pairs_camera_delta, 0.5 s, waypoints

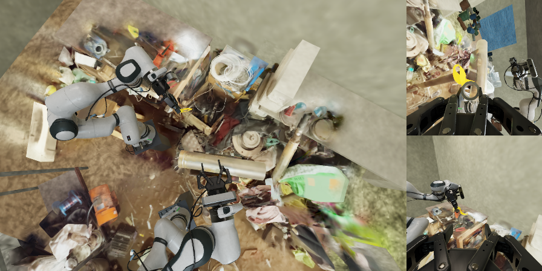R 31 118 711, -19 -91 38, 98 -20 2, 70. L -128 -130 855, 58 78 23, -2 30 -95, 37. Camera 1394, 0 -14 -99

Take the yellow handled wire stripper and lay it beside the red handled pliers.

R: position x=-1 y=-1 z=+1 rotation rx=+0.0 ry=+0.1 rz=+0.0 grip=-1 | L: position x=-131 y=-117 z=+134 rotation rx=+33.7 ry=+9.4 rz=+5.5 grip=-37
